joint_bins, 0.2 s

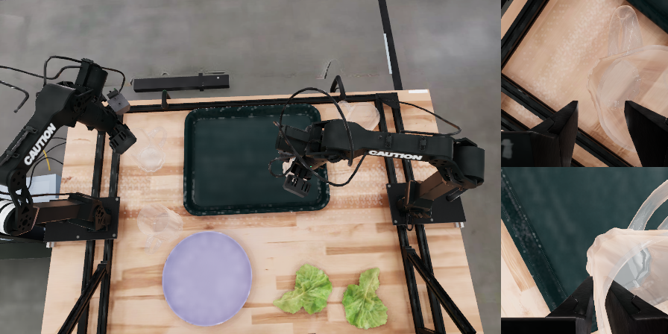R joints -15 96 82 -63 1 9, 98 -124 157, 9 20 -98, 91 -42 -1, 7. L joints 71 76 64 -67 9 33, 226 354 165, 12 -20 -97, -80 -60 2, 33. Camera -163 6 1003, 30 0 -95, -5 -100 -1

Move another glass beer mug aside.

154 101 106 117 140 188 0 125 132 113 147 127 125 109
